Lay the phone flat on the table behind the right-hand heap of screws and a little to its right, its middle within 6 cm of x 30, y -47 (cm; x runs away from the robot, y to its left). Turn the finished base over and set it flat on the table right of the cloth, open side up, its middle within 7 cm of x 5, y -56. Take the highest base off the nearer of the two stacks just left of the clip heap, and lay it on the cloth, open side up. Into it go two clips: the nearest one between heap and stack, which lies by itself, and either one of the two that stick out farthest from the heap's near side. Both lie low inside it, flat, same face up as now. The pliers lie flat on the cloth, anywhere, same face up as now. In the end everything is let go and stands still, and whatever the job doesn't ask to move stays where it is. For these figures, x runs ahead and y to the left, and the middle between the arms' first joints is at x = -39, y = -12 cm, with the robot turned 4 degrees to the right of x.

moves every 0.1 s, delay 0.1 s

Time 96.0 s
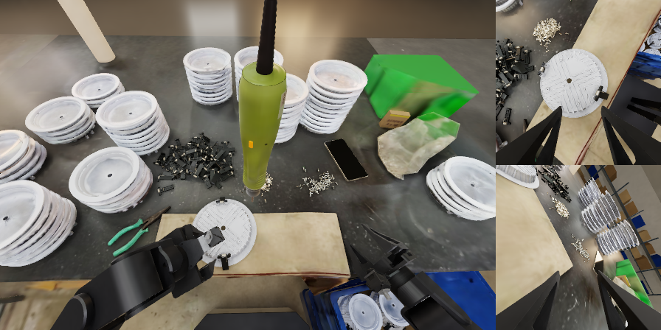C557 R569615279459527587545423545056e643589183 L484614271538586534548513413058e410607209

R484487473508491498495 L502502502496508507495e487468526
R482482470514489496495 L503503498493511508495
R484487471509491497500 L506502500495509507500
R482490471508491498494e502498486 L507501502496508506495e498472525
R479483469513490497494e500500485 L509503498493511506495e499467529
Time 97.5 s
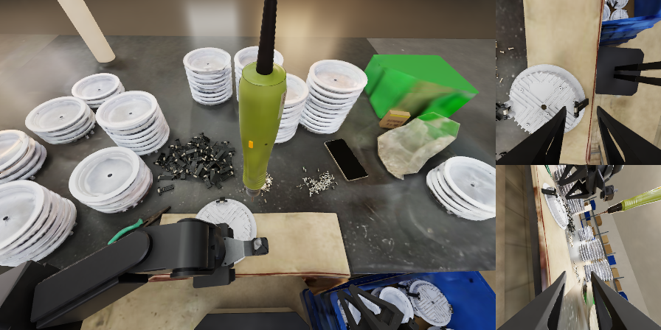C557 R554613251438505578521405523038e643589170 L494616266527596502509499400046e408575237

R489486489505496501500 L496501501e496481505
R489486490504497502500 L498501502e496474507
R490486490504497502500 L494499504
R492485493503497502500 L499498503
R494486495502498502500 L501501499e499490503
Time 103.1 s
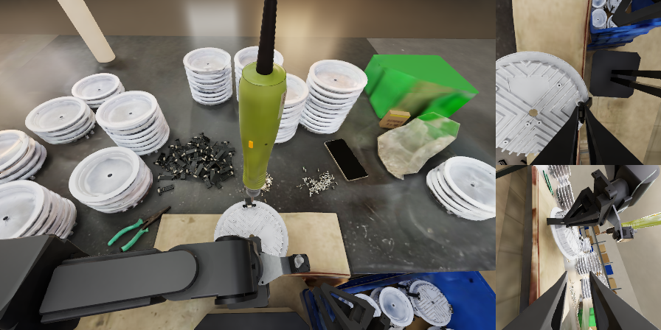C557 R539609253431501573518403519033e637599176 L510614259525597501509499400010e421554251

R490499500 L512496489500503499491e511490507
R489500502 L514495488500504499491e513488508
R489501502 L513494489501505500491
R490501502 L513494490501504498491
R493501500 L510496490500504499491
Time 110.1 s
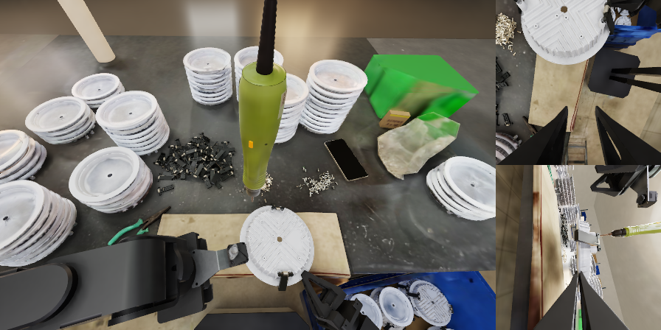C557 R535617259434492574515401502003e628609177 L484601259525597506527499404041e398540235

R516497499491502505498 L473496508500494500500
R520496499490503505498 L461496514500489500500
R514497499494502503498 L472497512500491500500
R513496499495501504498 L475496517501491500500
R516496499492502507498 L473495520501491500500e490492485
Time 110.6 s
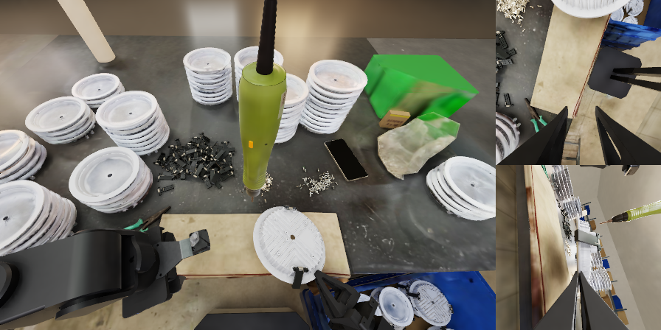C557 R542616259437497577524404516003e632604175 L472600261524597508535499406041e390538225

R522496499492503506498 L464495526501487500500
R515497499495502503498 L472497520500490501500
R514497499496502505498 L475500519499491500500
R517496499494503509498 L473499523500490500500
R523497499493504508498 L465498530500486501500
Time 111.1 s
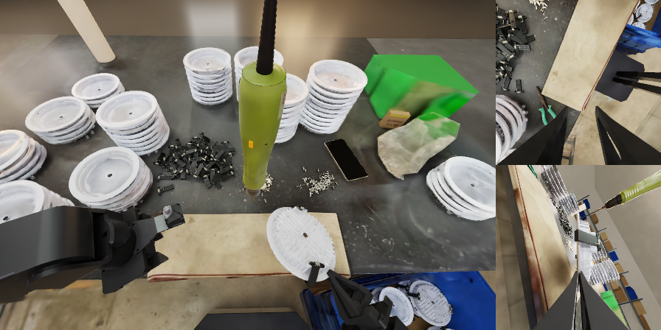C557 R549615259440499580537411527003e636600173 L462599269523597511547499412041e387536221

R516498499496502504498 L475497521500490500500
R514496499497502505498 L477497521500490500500
R516495500494503509498 L472497524500489500500
R521495500494504508498 L465496531500486500500
R515495499497502504498 L474496522500489500500
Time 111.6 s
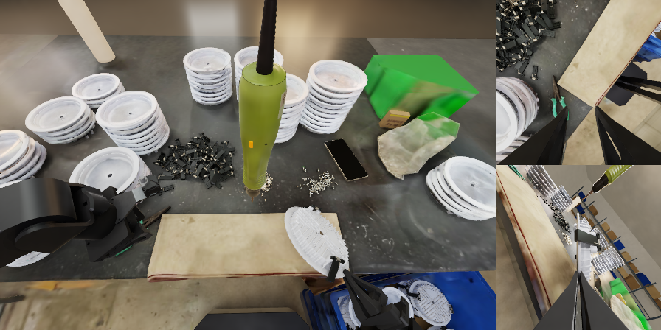C557 R557614260445500583550421534003e639596170 L451598280520597514560499420041e386535219

R513495499497502505498 L475496522501490500500
R515494499495503509498 L473496524501490500500
R520493499495504509498 L466495530501487500500
R514495499497502505498 L476495522500490500500
R513494499497502506498 L477496522500492500500
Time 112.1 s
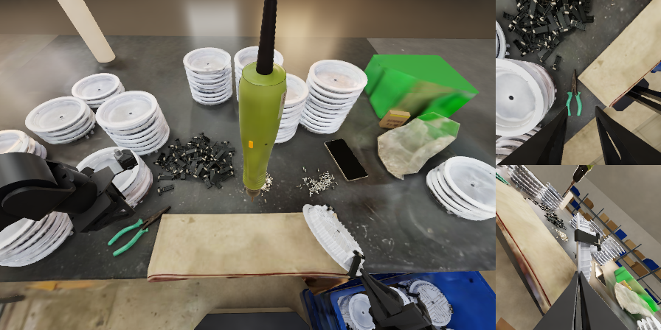C557 R565611260449500586562431537003e642591167 L438598290517597517573499431041e386535219

R516493500495503510498 L476498526501493500500
R518492500495503509498 L473498530501491500500
R520491500494504511498 L477499526500493500500
R523490500493505514498 L482501522500496500500
R524491499494505515498 L490501515
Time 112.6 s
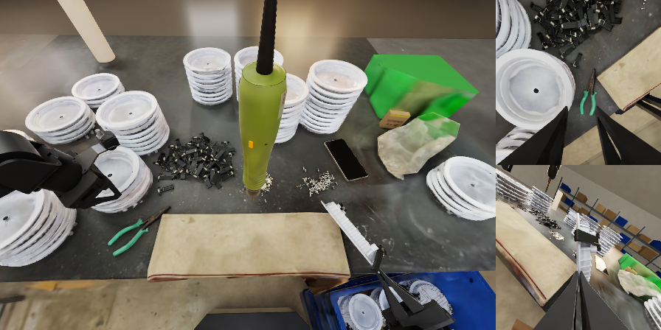C557 R573609261455501589578451539003e644586164 L427598299515597518579500438041e388535221

R523491500494505515498e504489488 L495501507
R521493500494506515498 L499501503
R521492501495506516498 L500500502e502494502
R519494500495505517498 L500501502e502493502
R519495500495505516498 L499499502
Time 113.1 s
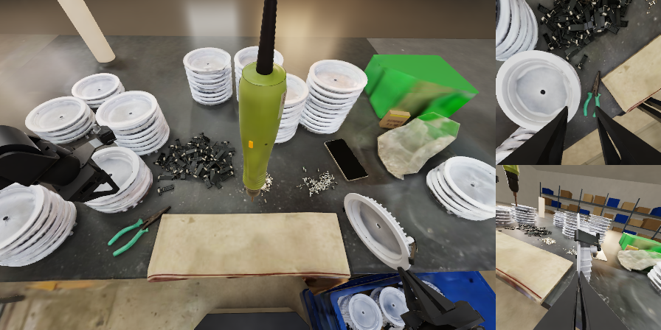C557 R584606261465500594592483534003e646582159 L426598302515597519580499440041e389535222

R519497501495506516498 L501500502
R518497501496506516498
R517498501497506517498
R517502501497506517498
R518507501497507517498
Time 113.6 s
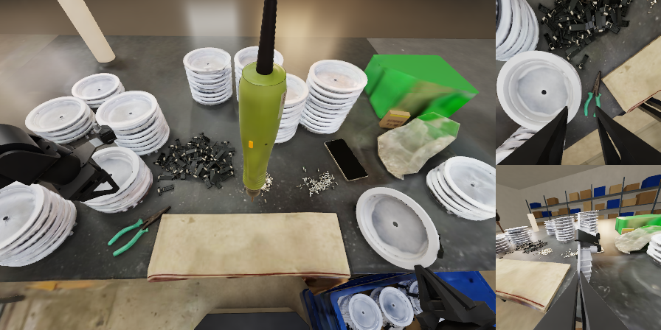C557 R591604262474500596595516526003e645581155 L426598302514597519580500440041e389534223

R520510502496508517498
R522514502496508518498
R520513502496508517498e485518485
R521513502496508517498e484520486
R519511502498508518498
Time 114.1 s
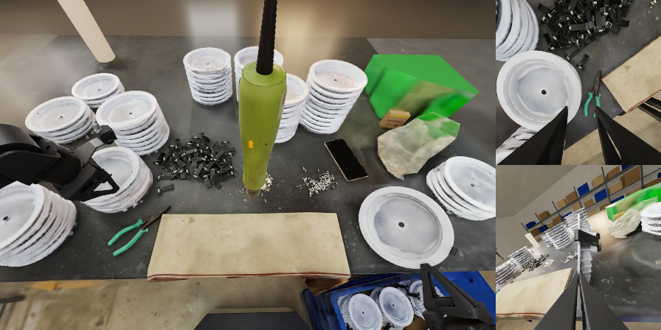C557 R597607263483500599587548515003e641587150 L426598302514597519580500440041e389533223

R518510503498508517498
R518509503498508518498
R516507504500508518498 Le501494500
R515506505501508518498 Le501494500
R514508505501508519498
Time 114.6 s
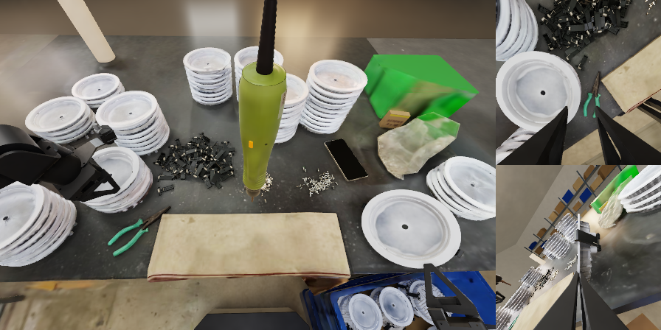C557 R601610263494500600567574504003e634595145 L426598302515597519580499440041e389533223

R514509505501508518498
R513509505501508518498
R512510504501508518498e474525496
R511511504502508518498e472526496
R511512504503509519498
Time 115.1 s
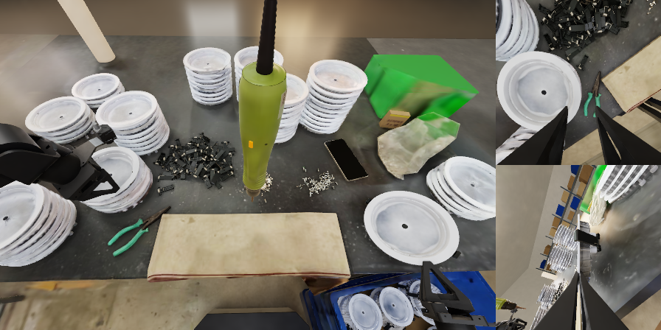C557 R604614265504500600539592499003e624605143 L426598302515597519580500440041e390532223

R510514504502508519498
R510514504503508519498
R509514503503507515498
R508515503502506512498
R508514502501505509498
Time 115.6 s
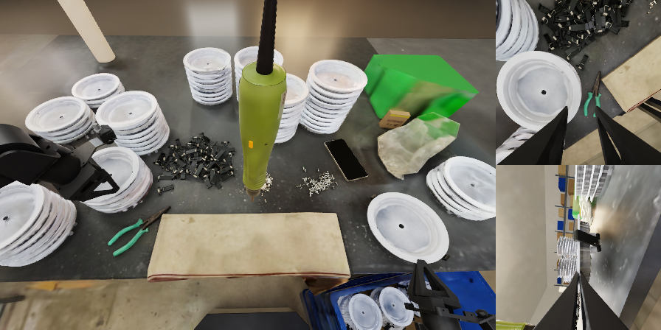C557 R605619266514499599508600500003e613614142 L426598302515597519580500440041e390532223

R507510502500504506498
R506508502500503503498e487509501
R507508502e487508501
R507510502
R506512501
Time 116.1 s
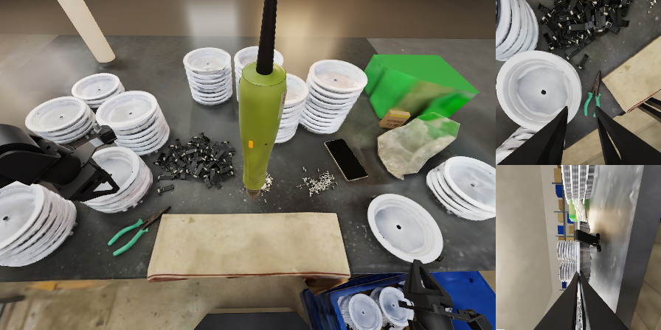C557 R606622266517500599500600500003e608618142 L426598302514597519580500440041e390532223

R506509501
R504506501
R503504502
R503503502
R503503502
R503503501
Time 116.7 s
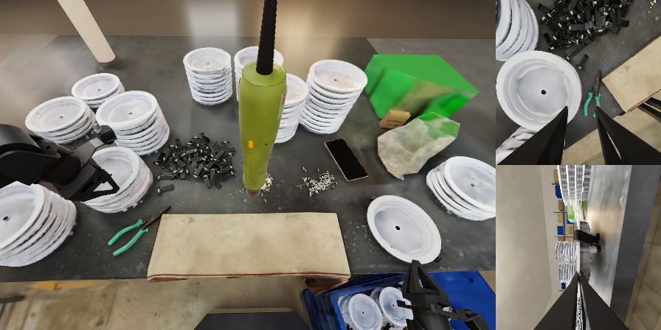C557 R607624266518500598501600500003e608618142 L426598302514597519580500440041e390532223

R502503501
R502501500
hold
hold
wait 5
R500501500500500500524 L501508503
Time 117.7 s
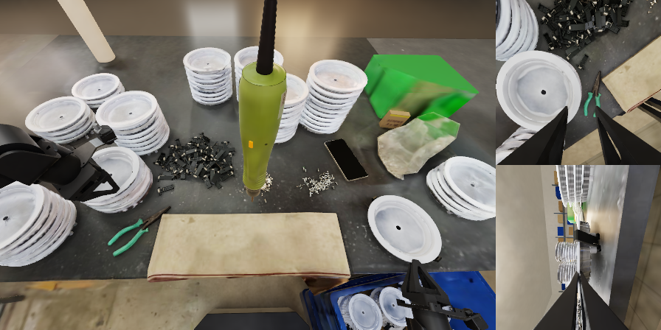C557 R607625266519500598501600500003e607618143 L426598302514597519580500440041e390532223

R500501500500500500524 L503517506
R500502500500500500518 L502523507
R499502500 L500526504
R499503500 L497526500
R499502500 L496521497
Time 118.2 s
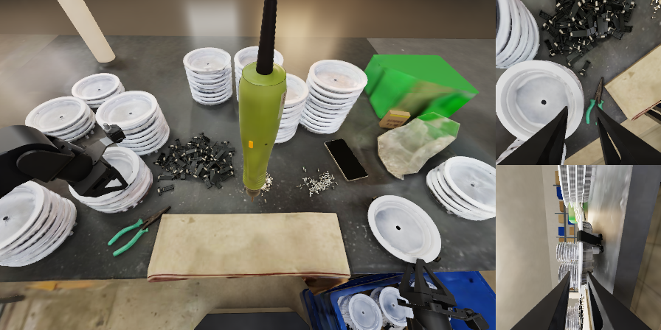C557 R608624267519499598501600501025e607618142 L427602306515597521580500440041e392533227

R497502491 L498516497
R495501481 L499515496
R493502472 L499514496
R493500471e488492471 L498512496
R493494477e488494476 L498511496
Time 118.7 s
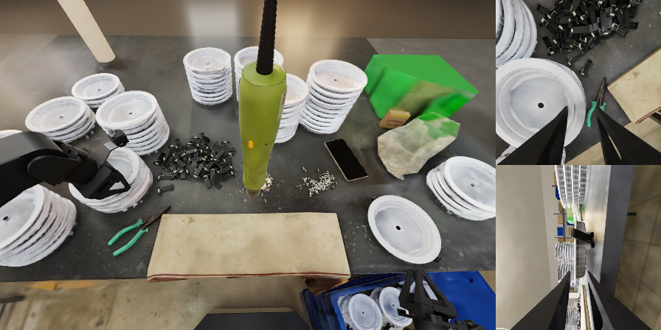C557 R607627260519500598501600499025e606617137 L427605306515597521580500440041e392535227

R494492482 L499510497
R494493484 L499511496
R496494489 L499511496
R496494491 L498511496
R496493491 L498507498
